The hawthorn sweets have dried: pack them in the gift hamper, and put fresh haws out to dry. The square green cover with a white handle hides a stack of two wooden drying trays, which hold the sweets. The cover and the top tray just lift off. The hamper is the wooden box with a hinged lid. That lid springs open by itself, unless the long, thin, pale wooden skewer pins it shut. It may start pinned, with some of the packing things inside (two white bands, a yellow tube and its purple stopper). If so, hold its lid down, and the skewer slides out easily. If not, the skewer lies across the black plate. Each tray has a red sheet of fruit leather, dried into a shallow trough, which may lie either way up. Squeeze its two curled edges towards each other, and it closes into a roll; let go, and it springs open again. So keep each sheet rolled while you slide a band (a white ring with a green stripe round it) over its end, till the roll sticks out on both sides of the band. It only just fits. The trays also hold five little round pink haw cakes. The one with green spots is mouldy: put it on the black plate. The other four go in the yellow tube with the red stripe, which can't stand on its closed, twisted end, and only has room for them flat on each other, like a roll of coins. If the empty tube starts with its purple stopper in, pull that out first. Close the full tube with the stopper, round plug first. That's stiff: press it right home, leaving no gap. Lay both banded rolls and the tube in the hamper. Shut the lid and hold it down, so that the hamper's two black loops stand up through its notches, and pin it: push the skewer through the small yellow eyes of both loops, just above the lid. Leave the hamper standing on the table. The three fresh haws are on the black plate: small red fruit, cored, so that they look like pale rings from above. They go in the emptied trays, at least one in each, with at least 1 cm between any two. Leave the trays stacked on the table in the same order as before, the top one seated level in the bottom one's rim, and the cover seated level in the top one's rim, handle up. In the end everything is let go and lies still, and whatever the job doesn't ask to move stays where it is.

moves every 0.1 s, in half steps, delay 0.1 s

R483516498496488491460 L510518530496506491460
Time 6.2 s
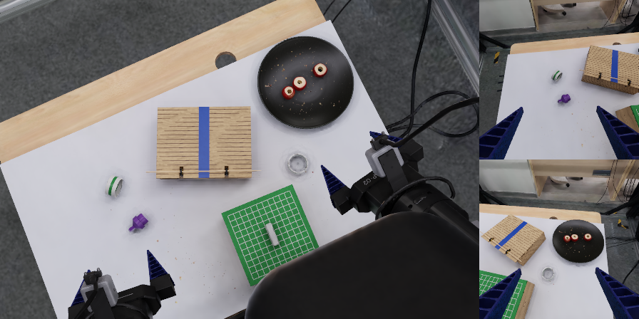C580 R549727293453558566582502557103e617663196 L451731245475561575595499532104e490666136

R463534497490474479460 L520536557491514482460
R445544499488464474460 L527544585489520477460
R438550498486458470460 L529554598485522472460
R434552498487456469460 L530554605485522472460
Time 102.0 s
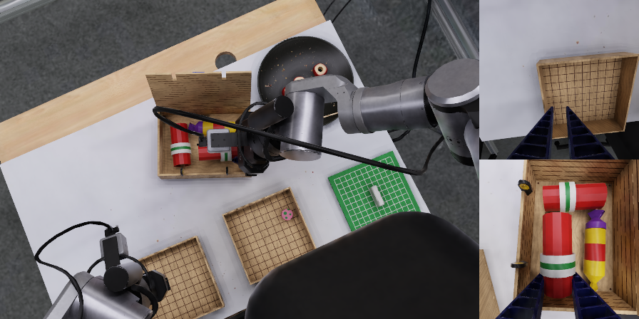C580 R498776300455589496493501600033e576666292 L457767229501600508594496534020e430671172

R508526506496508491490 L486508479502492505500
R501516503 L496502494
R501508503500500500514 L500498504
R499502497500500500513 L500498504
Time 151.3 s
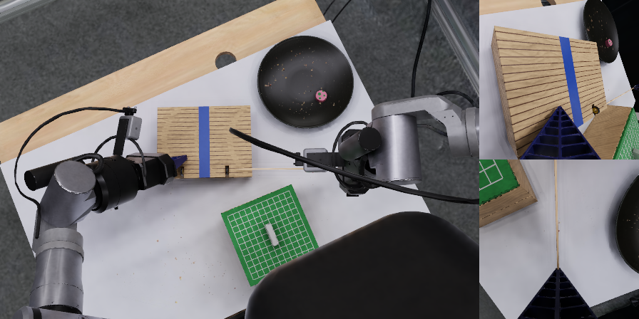C580 R553769290482598500499500600001e614658286 L475768296561568542578439487000e446679219

L503504495
L502504496
L502504496
L503504495
L503504495
L502504496
L502504496
L503504495
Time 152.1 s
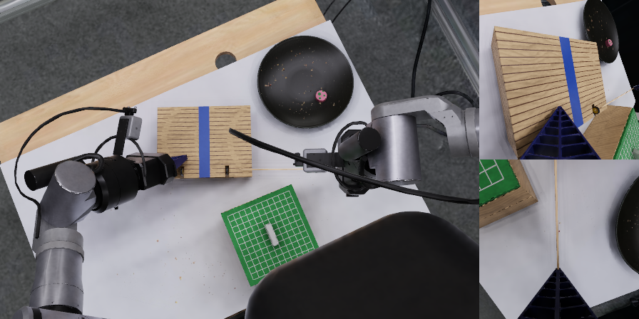C580 R553769290483598500499500600001e614658286 L475768296560568542578439487000e446679219

L503504495
R496500500 L502504496
R491502500 L503504495
R488502501500498500499 L503504495
R492502503 L502504496
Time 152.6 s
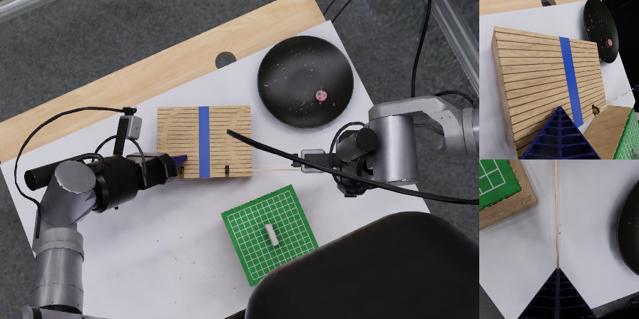C580 R552769290483598500498500600001e613659286 L476768296560568542578439487000e446679219

R496502503 L503504495
L503504495
R496500498 L502504496
R490500497 L503504495
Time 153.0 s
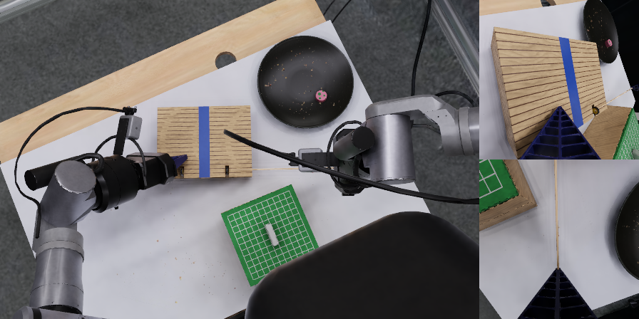C580 R551769290483598500498500600001e612660286 L476768296560568542578439487000e446679219

R487500498 L503504495
R489500499 L502504496
R489500499 L503504495
R488500501 L503504495
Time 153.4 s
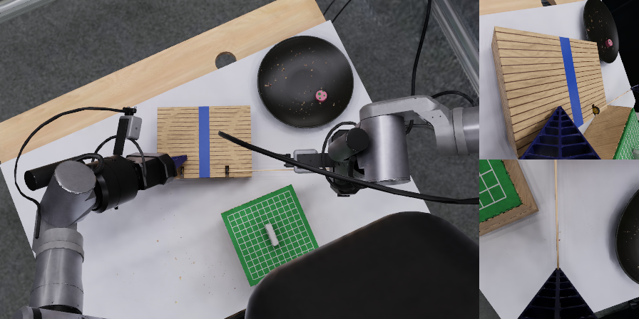C580 R549769290483598500497500600001e611661286 L475768296560568542578439487000e446679219

R488500501 L503504495
R488500501 L503504495
R489500499 L503504495
R489500499 L503504495
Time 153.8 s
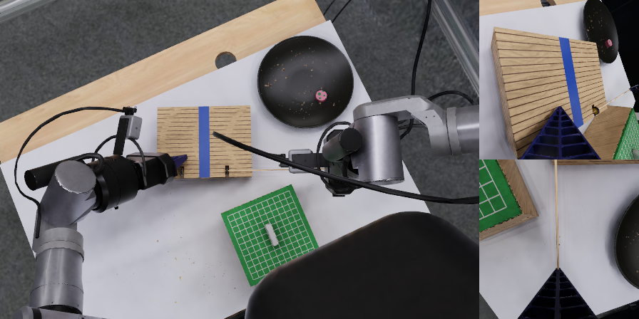C580 R547769290483598500497500600001e609662287 L476768296561568542578439487000e446679219

R487500500 L503504495
R491498500 L503504495
L503504495
L503504495
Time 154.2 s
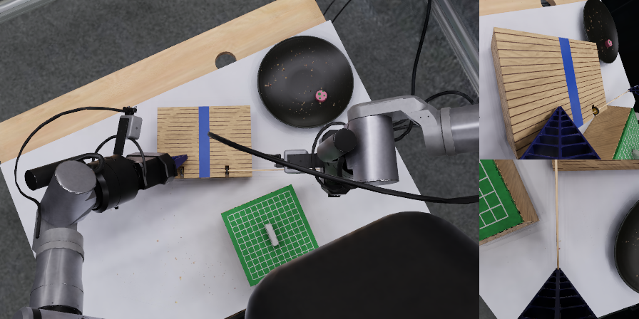C580 R545769290483599500497500600001e608662287 L476768296560568542578439487000e446679219

L503504495
L502504496
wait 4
R479500501
R460500500
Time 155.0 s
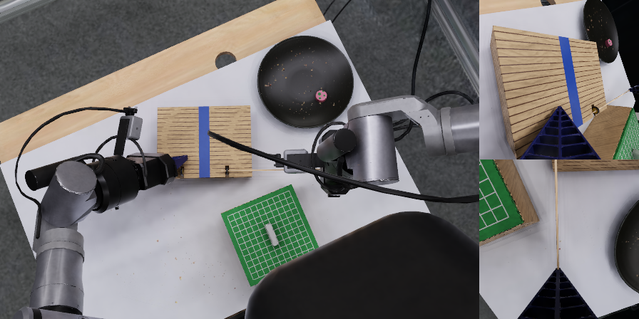C580 R544769290483599499498500600001e607663287 L476768296560568542578439487000e446679219

R438500498
R434502498
R438500498
R447500498
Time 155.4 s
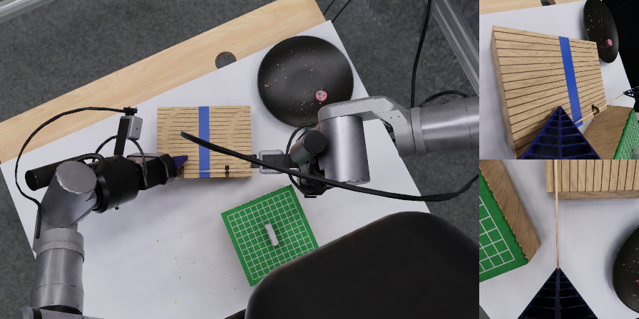C580 R533769289483598499498500600001e598667288 L476768296560568542578439487000e446679219

R460502500
R470502501
R480502499
R480500499
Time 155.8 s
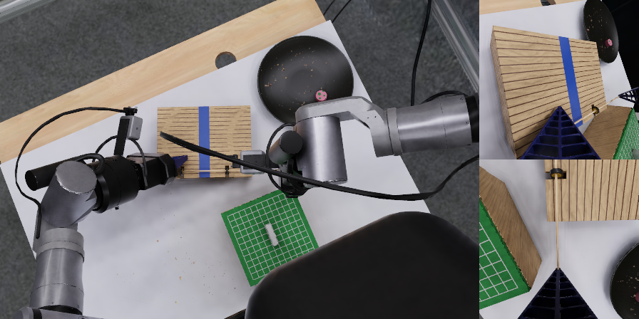C580 R525769289483598500498500600001e592669289 L476768296560568542578439487000e446679219

R483500498
R487500500
R494502499
hold
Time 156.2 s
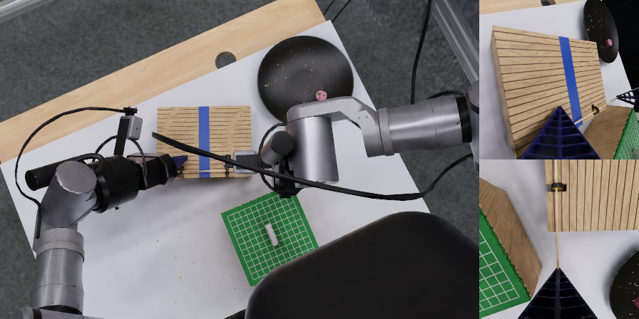C580 R522769289483598500498500600001e589669289 L476768296561568542578439487000e446679219

hold
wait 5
R487500500
R473500500
R461498498
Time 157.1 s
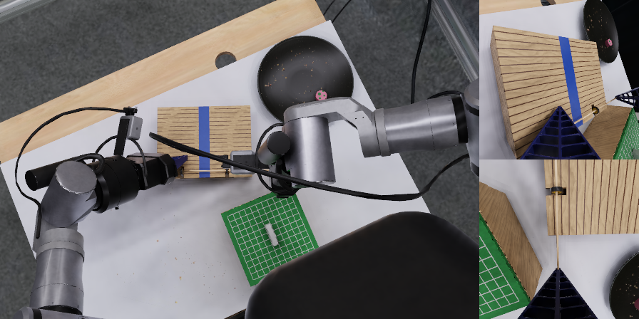C580 R520770289483598500498500600001e587670289 L476768296561568542578439487000e446679219

R456498498
R463498497
R477500497
R487500498
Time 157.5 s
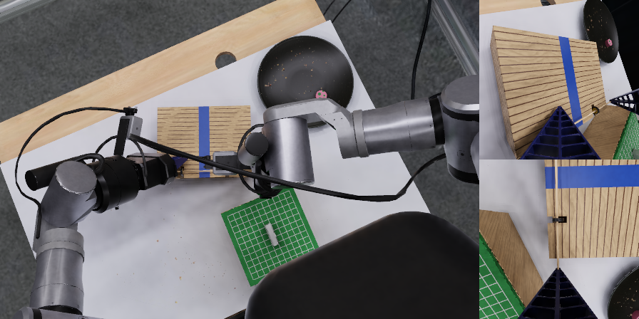C580 R513769289483598500498500600001e581671288 L476768296561568542578439487000e446679219

R496500498
hold
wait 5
R501498498500500500514
R500498500500500500513
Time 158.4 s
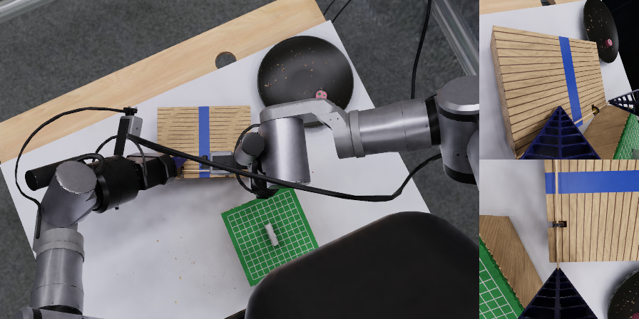C580 R512769289483598500498500600002e579671288 L476768296561568542578439487000e446679219

R500500500500500500509
hold
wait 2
R503478504
R504456502
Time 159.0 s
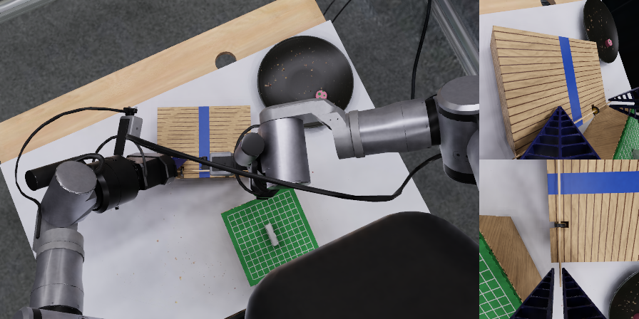C580 R512769288483599499498500600013e581671289 L476768296561568542578439487000e446679218

R528428507 L499494497
R558414509 L499488497
R554430509 L486466484
R535452502 L471448472
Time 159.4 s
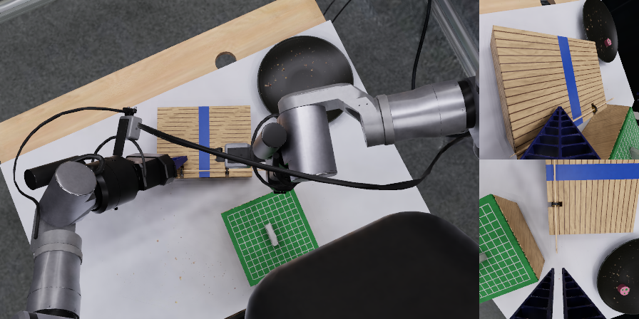C580 R520755290483599500498500600013e589664293 L475766295560568541578439488000e443679216

R518478500 L459438461
R504494500 L459436457
L464448469
L477460479
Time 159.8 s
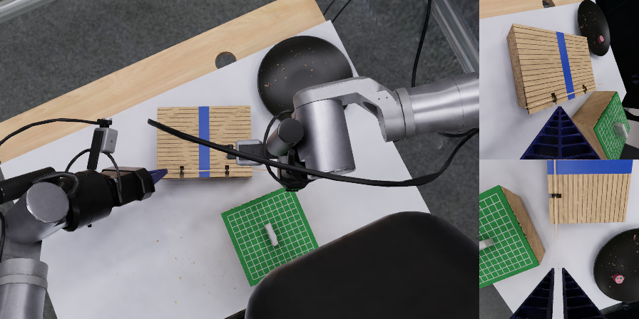C580 R524751290483599500498500600013e594661294 L466755287560569541578439488000e433676203

L491476491
L496490500
L500494504
L500496504
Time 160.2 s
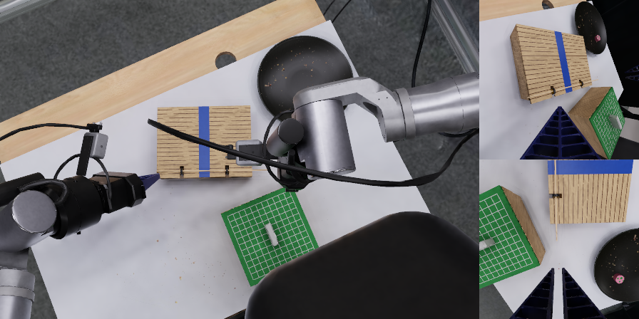C580 R524751290483598500498500600013e594661294 L464751284560568541578439487000e430674200

L500496504
L500496504
L500496504
L500496504
L500496504
L500496504
L501498503
hold
L499498502500500500540
L499498502500500500540
L499498502500500500529
L499498502500500500509
hold
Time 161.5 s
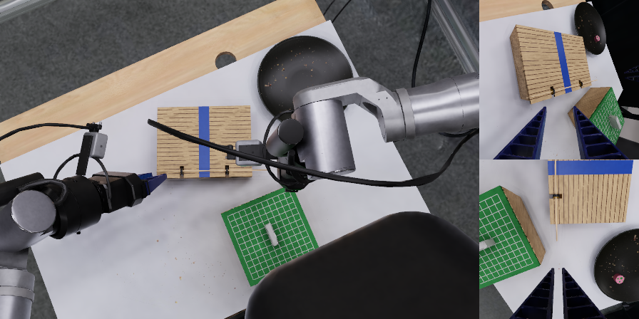C580 R524751290483598500498500600013e594661294 L464751285560568541578439487040e430674200

hold
hold
hold
hold
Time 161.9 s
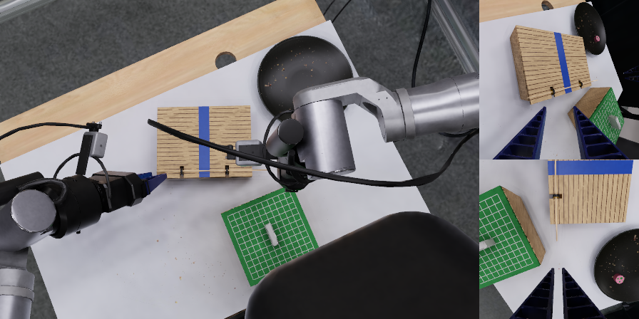C580 R524751290483598500498500600013e594661294 L464751285560568541578439487040e430674200

hold
hold
hold
hold
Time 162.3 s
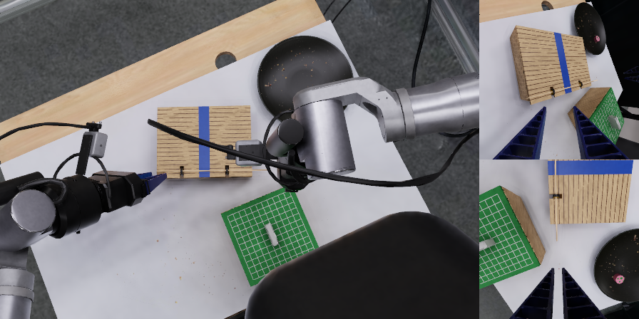C580 R524751290483598500498500600013e594661294 L464751285560568541578439487040e430674200

hold
hold
hold
hold
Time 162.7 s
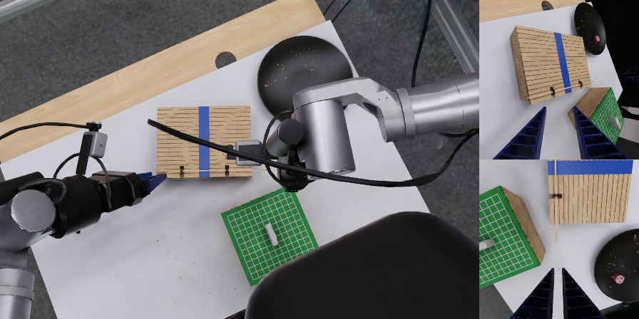C580 R524751290483598500498500600013e594661294 L464751285560568541578439487040e430674200

done
